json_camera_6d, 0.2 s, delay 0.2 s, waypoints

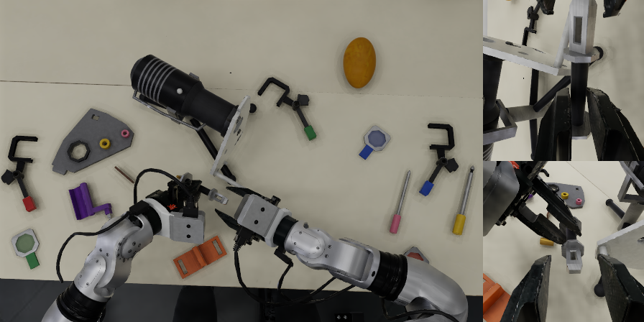R -25 68 721, -80 -36 47, 46 -88 12, 34. L -79 48 758, 59 -39 71, -6 85 52, 12. Camera 840, 0 -25 -97
{"right": {"position": [-0.025, 0.068, 0.721], "rotation": [-0.372, -0.317, -0.872, 0.463, -0.878, 0.122], "gripper": 0.034}, "left": {"position": [-0.079, 0.048, 0.758], "rotation": [0.808, 0.346, -0.477, -0.057, 0.852, 0.521], "gripper": 0.012}}

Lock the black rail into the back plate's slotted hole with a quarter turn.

{"right": {"position": [-0.028, 0.068, 0.731], "rotation": [-0.373, -0.327, -0.868, 0.464, -0.876, 0.131], "gripper": 0.030}, "left": {"position": [-0.079, 0.048, 0.758], "rotation": [0.809, 0.344, -0.477, -0.056, 0.853, 0.519], "gripper": 0.000}}
